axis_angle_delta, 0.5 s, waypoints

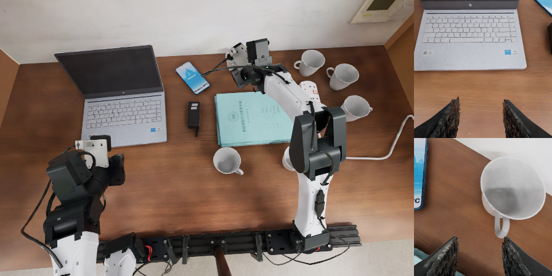R 590 -121 97, 64 21 -74, 47 -87 16, 41. L 257 286 175, 70 0 -71, 1 -100 1, 42. Camera 66 25 789, 36 -2 -93, -6 -100 -1

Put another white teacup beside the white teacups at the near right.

right position: 2.6 1.4 1.6; rotation: -0.03 -0.85 0.52 3.6; gripper: 4.2
left position: 0.0 0.1 -0.1; rotation: 0.86 0.28 -0.42 0.3; gripper: 4.2
